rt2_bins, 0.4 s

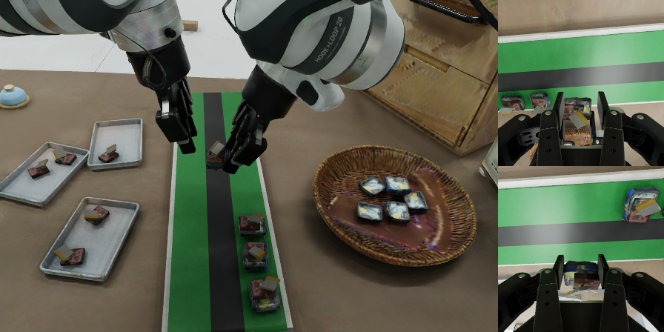R 490 -4 111, -2 42 -91, -100 -4 1, 42. L 494 63 146, 2 -22 -98, 100 2 1, 40. Camera 6 -17 516, 75 -3 -66, -1 -100 3

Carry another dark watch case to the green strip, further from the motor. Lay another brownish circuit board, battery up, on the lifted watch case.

0 122 107 117 128 128 132 251 139 172 121 144 128 99 116
